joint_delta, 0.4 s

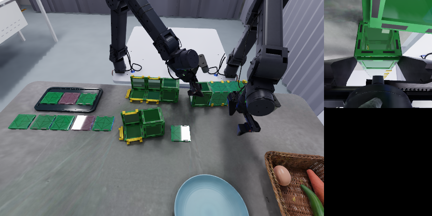R joints 53 111 68 -17 -24 -36, 204 106 78, -7 66 -75, -99 -11 0, 81. L joints -12 117 97 -69 1 -105, 390 221 77, -1 -1 -100, -100 -7 1, 86. Camera 787 -32 560, -69 -3 -73, -5 100 1

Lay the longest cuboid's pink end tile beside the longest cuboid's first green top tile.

R500500500500500500469 L570422427503505570502
